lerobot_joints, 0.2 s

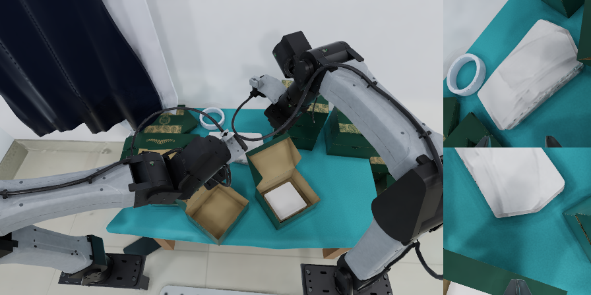R joints 26 99 100 -73 -7 -24, 332 -124 219, 21 24 -95, 78 -62 1, 0. L joints -63 80 59 -24 -32 6, 250 14 200, 75 -28 -60, -61 -65 -45, 29. Camera -84 -34 738, 54 6 -84, 6 -100 -4
{"right_j1.pos": 26.1, "right_j2.pos": 99.4, "right_j3.pos": 100.0, "right_j4.pos": -73.2, "right_j5.pos": -7.2, "right_j6.pos": -24.4, "right_grip.pos": 0, "left_j1.pos": -63.0, "left_j2.pos": 80.3, "left_j3.pos": 58.9, "left_j4.pos": -24.2, "left_j5.pos": -32.5, "left_j6.pos": 5.6, "left_grip.pos": 30}

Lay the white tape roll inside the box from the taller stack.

{"right_j1.pos": 22.8, "right_j2.pos": 102.8, "right_j3.pos": 101.4, "right_j4.pos": -73.8, "right_j5.pos": -9.9, "right_j6.pos": -32.5, "right_grip.pos": 0, "left_j1.pos": -56.4, "left_j2.pos": 84.8, "left_j3.pos": 64.1, "left_j4.pos": -26.5, "left_j5.pos": -26.2, "left_j6.pos": 2.3, "left_grip.pos": 31}
